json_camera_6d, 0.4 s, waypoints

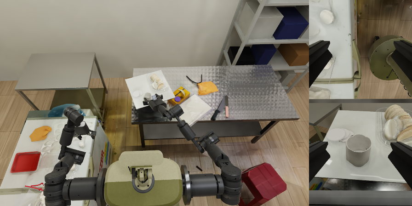R -33 -47 1436, -35 -38 86, 92 -33 22, 78. L -477 252 1344, 3 59 80, 100 -6 1, 78. Camera 1461, 0 -57 -82
{"right": {"position": [-0.033, -0.047, 1.436], "rotation": [-0.198, -0.865, -0.462, 0.917, -0.330, 0.224], "gripper": 0.078}, "left": {"position": [-0.477, 0.252, 1.344], "rotation": [-0.053, -0.802, 0.595, 0.998, -0.058, 0.010], "gripper": 0.078}}

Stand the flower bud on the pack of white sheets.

{"right": {"position": [-0.058, -0.064, 1.503], "rotation": [-0.208, -0.863, -0.460, 0.911, -0.342, 0.230], "gripper": 0.078}, "left": {"position": [-0.477, 0.252, 1.344], "rotation": [-0.053, -0.802, 0.595, 0.998, -0.058, 0.010], "gripper": 0.078}}
